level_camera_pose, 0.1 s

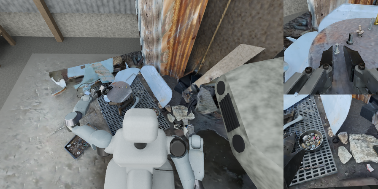R 338 1259 494, -19 58 79, 97 0 24, 101. L -311 1298 875, 68 28 67, 70 2 -71, 16. Camera 1617, 0 86 52, 100 0 0
R585815374481558579597500524101 L422825469568528567570502429016

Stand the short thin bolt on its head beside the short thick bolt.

L420821467568528568570502429017
